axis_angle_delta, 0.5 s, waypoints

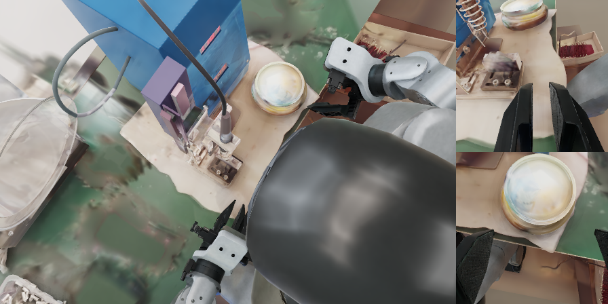R 97 -251 92, 64 11 -76, 17 -99 0, 81. L 108 2 56, 13 -93 -33, -98 -7 -18, 12. Camera 98 51 718, 11 -18 -98, -85 -53 0

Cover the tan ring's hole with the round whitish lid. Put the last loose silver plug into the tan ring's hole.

right position: 0.0 -0.2 0.1; rotation: 0.60 -0.31 -0.74 0.6; gripper: 8.2
left position: 0.0 0.0 0.0; rotation: -0.64 -0.54 -0.55 0.1; gripper: 1.2
